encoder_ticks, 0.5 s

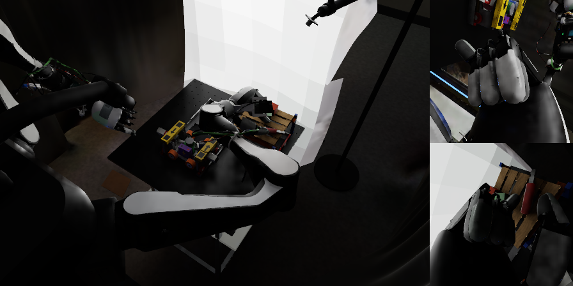R joints -14 -75 58 -79 -58 -36, 516 -190 142, 17 -48 -86, -94 -33 0, 30, tips 36 99 70, 38 44 75, 23 74 6, 39 72 -7, 54 70 -19. L joints 70 -36 56 51 -76 67, 316 211 78, -10 -18 -98, -1 -98 18, 32, tips 35 -103 74, 36 -45 77, 19 -74 13, 34 -73 -1, 49 -73 -14. Camera -164 -429 899, 55 34 -77, 53 -85 0
1894,1196,2702,1149,1387,1639,30,36,99,70,38,44,75,23,74,6,39,72,-7,54,70,-19,2840,1641,2685,2633,1189,2809,32,35,-103,74,36,-45,77,19,-74,13,34,-73,-1,49,-73,-14

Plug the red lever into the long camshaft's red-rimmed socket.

1872,1168,2726,1141,1421,1661,36,36,98,70,38,44,75,23,74,6,39,72,-7,54,70,-19,2840,1641,2685,2633,1189,2809,37,35,-102,74,36,-45,77,19,-74,13,34,-73,-1,48,-73,-14
